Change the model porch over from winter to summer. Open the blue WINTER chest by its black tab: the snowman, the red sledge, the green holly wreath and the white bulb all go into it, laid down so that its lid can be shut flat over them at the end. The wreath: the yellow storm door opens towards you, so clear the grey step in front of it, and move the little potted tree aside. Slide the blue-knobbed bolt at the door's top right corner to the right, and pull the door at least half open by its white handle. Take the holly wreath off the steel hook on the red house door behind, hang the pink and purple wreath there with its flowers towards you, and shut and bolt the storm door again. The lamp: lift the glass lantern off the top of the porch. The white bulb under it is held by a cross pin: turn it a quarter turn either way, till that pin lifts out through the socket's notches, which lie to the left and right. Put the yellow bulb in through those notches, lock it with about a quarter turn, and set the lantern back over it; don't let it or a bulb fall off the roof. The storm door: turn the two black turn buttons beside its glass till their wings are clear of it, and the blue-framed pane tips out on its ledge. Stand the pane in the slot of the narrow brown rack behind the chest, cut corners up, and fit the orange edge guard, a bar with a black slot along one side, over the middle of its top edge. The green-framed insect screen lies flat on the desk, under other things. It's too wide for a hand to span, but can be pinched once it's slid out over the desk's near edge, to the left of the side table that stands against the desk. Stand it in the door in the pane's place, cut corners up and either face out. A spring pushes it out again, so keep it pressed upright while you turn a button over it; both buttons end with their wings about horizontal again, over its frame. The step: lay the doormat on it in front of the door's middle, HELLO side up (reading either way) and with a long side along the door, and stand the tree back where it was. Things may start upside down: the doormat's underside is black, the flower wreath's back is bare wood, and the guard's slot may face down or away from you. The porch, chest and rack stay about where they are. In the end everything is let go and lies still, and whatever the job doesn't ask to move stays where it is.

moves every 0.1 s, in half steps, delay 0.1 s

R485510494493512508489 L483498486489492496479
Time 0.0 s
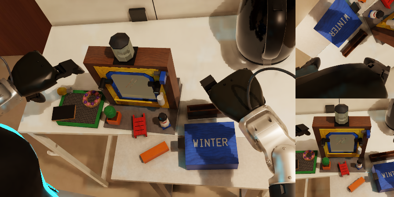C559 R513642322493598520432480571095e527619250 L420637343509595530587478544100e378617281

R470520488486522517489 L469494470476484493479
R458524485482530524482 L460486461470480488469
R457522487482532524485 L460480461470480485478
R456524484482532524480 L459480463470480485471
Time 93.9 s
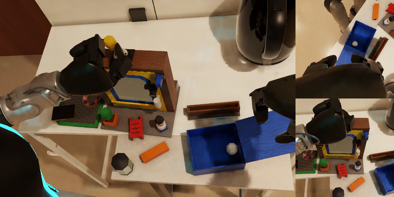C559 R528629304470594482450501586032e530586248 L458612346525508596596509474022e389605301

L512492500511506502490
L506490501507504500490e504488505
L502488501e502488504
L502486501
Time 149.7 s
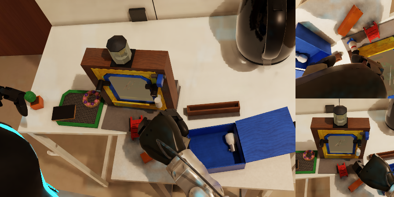C559 R479657318507585553413479545034e518631249 L396633321526594477560503580031e375581272

L505496503
L505496503
hold
hold
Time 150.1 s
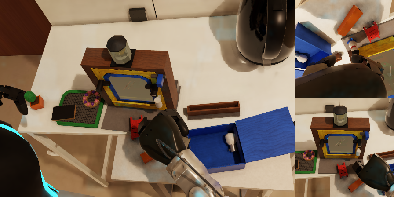C559 R479657318507585553413479545034e518631250 L396632322527594478560502580031e375580272

hold
hold
R481504512
R465508524
R466512527
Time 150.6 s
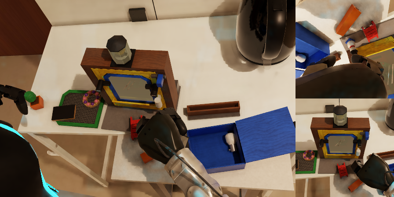C559 R475656320505584554413477544035e516632251 L396632322527594478560502580031e375581272

R484524521
R494528518
R500530516
R500520512
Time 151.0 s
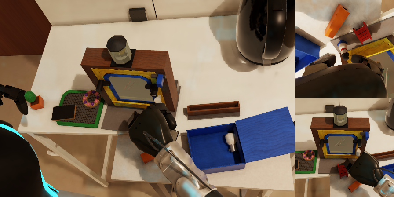C559 R473660324506584553413478545035e513635256 L396632322527594477560502580031e375581272

R501518510
R502516508
R502516508
R502516508
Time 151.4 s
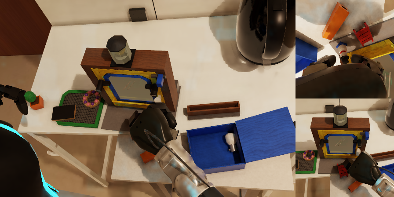C559 R473662325507585553413479545035e511635257 L396632322527594477560502580031e375581272

R501516510e501496514
R503510506e505494512
R502508501
R501506498499500502463
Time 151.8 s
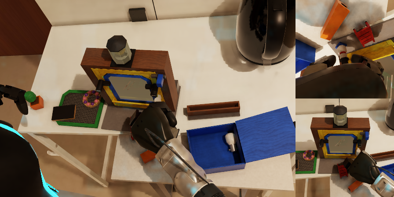C559 R473664327507584554413479544035e511635259 L396632322527594477560502580031e375581272

R502504501499500502463
R502504501499500502476
R503504499499500502485
R503504499497500501485
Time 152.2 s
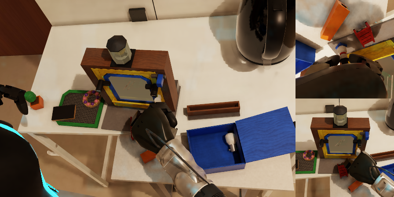C559 R473664327506584554413478544019e511635259 L396632322527594477560502580031e375581272

R501502498498500499485
hold
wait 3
R501484498
R501464498
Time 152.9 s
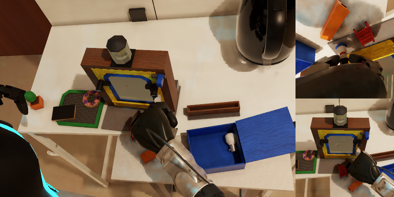C559 R473664326507585553413479545019e513634259 L396632322527594477560502580031e375581272

R513450489488496497490
R521440484480492495490
R527446474469488494490
R522454469465488493490
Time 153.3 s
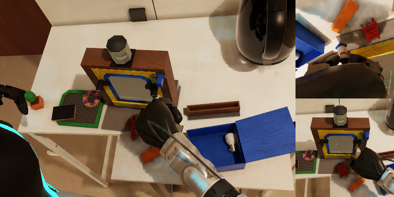C559 R478657323512590542411491544019e519628259 L396632322527594477560502580031e375581272

R523466467463490492490
R522472466464490491490
R522480469462492490490
R524482470462494490490
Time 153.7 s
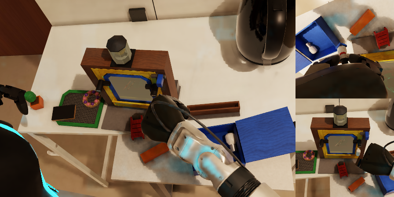C559 R484653317518596520408509539019e525620261 L396632322527594477560502580031e375581272

R528488472459498490490
R531494474459500490490
R535500479459502490490
R540506479458502492490
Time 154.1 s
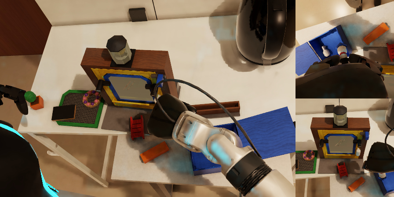C559 R489652311527596496409526533019e527614264 L396632322527594477560502580031e375581272

R549510482456504493490
R554512487457504494490
R559518494458506497490
R560524500462506499490
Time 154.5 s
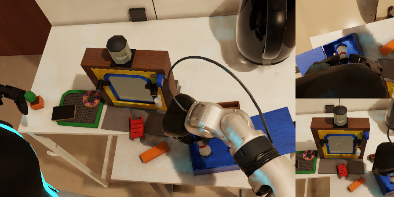C559 R499654308533590471412540524019e526610268 L396632322527594477560502580031e375581272

R540516502474506501490
R532518505480506502490
R526520510486506504490
R520516514491504504490
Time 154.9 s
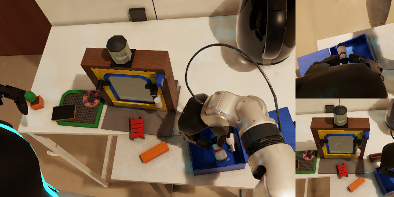C559 R505659308533584456412544519019e524610272 L396632322527594477560502580031e375581272

R515516511
R508516509
R503516511
R504510509
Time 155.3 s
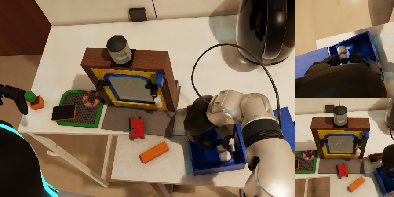C559 R507663308533582454412545518019e523612274 L396632322527594477560502580031e375581272

R502508508
R500510507
R499512506
R500514507
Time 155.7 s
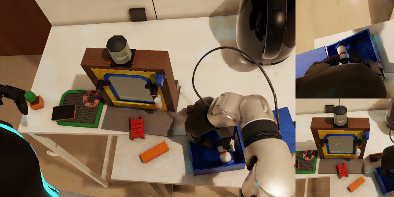C559 R507665308533583454412545518019e522613275 L396632322527594477560502580031e375581272

R500510507
R500506507
R500500507
R500500507502504501523
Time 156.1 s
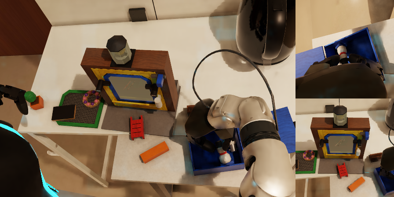C559 R507666308532583454412544518019e521613275 L396632322527594477560502580031e375581272

R499498506502504501523
R499498506502504501518
R499500506502504501512
R499500506502504501509
